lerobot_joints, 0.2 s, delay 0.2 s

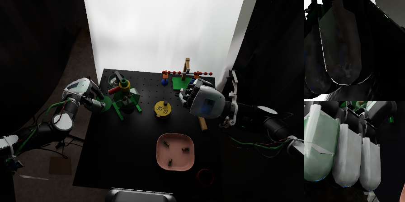R joints -36 -67 93 -54 76 -70, 526 -119 150, 39 50 -77, 11 -86 -50, 30, tips 38 100 70, 40 45 75, 24 75 5, 40 72 -8, 55 71 -20. L joints 37 -58 63 102 41 -92, 516 189 65, 28 -73 -63, 93 36 1, 15, tips 19 -91 79, 18 -50 80, 14 -73 18, 31 -74 7, 48 -74 -3. Camera 138 -16 740, 51 3 -86, 7 -100 1
{"right_j1.pos": -35.7, "right_j2.pos": -67.1, "right_j3.pos": 92.7, "right_j4.pos": -53.7, "right_j5.pos": 76.3, "right_j6.pos": -69.8, "right_grip.pos": 31, "right_thumb_x.pos": 38.2, "right_thumb_y.pos": 99.8, "right_thumb_z.pos": 70.3, "right_index_x.pos": 39.6, "right_index_y.pos": 44.7, "right_index_z.pos": 75.0, "right_middle_x.pos": 24.1, "right_middle_y.pos": 74.7, "right_middle_z.pos": 5.4, "right_ring_x.pos": 39.9, "right_ring_y.pos": 72.2, "right_ring_z.pos": -7.8, "right_little_x.pos": 55.2, "right_little_y.pos": 70.5, "right_little_z.pos": -19.6, "left_j1.pos": 36.6, "left_j2.pos": -58.0, "left_j3.pos": 63.3, "left_j4.pos": 102.2, "left_j5.pos": 41.5, "left_j6.pos": -92.1, "left_grip.pos": 15, "left_thumb_x.pos": 19.3, "left_thumb_y.pos": -91.5, "left_thumb_z.pos": 78.6, "left_index_x.pos": 17.7, "left_index_y.pos": -50.1, "left_index_z.pos": 80.4, "left_middle_x.pos": 14.3, "left_middle_y.pos": -73.2, "left_middle_z.pos": 17.7, "left_ring_x.pos": 30.8, "left_ring_y.pos": -73.5, "left_ring_z.pos": 7.3, "left_little_x.pos": 47.8, "left_little_y.pos": -73.7, "left_little_z.pos": -2.9}

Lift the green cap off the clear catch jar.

{"right_j1.pos": -32.1, "right_j2.pos": -69.4, "right_j3.pos": 92.2, "right_j4.pos": -45.8, "right_j5.pos": 77.5, "right_j6.pos": -66.8, "right_grip.pos": 38, "right_thumb_x.pos": 38.2, "right_thumb_y.pos": 99.1, "right_thumb_z.pos": 70.2, "right_index_x.pos": 39.6, "right_index_y.pos": 45.4, "right_index_z.pos": 74.8, "right_middle_x.pos": 24.1, "right_middle_y.pos": 74.7, "right_middle_z.pos": 5.4, "right_ring_x.pos": 39.9, "right_ring_y.pos": 72.2, "right_ring_z.pos": -7.8, "right_little_x.pos": 55.2, "right_little_y.pos": 70.5, "right_little_z.pos": -19.6, "left_j1.pos": 44.2, "left_j2.pos": -55.7, "left_j3.pos": 55.1, "left_j4.pos": 105.9, "left_j5.pos": 48.6, "left_j6.pos": -98.5, "left_grip.pos": 0, "left_thumb_x.pos": 19.3, "left_thumb_y.pos": -91.6, "left_thumb_z.pos": 78.6, "left_index_x.pos": 17.7, "left_index_y.pos": -50.1, "left_index_z.pos": 80.4, "left_middle_x.pos": 14.3, "left_middle_y.pos": -73.2, "left_middle_z.pos": 17.7, "left_ring_x.pos": 30.8, "left_ring_y.pos": -73.5, "left_ring_z.pos": 7.3, "left_little_x.pos": 47.8, "left_little_y.pos": -73.7, "left_little_z.pos": -2.9}
